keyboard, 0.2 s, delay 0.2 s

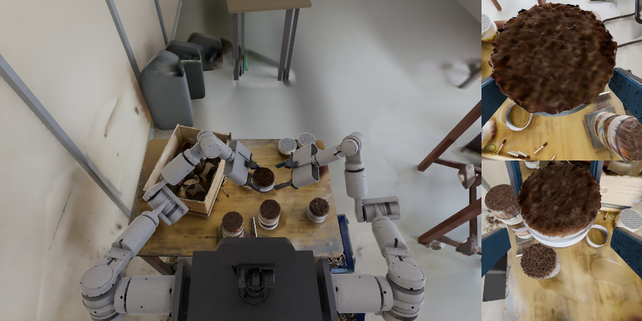R 147 1014 588, -67 74 8, 12 0 99, 94. L 65 1039 592, 61 79 -8, -13 0 -99, 87. Camera 1362, -1 84 55, 100 1 0

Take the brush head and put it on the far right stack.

L> d13 r11 w1 x4
